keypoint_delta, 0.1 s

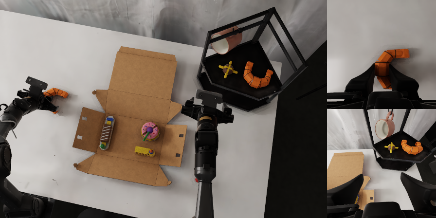R 147 1021 312, 14 71 69, 98 -1 -20, 99. L -480 1247 411, 11 86 49, 92 9 -38, 36. Camera 1272, 0 96 28, 100 0 0

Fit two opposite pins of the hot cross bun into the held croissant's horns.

R515502530507495510513493496 L500500500467497513533503486
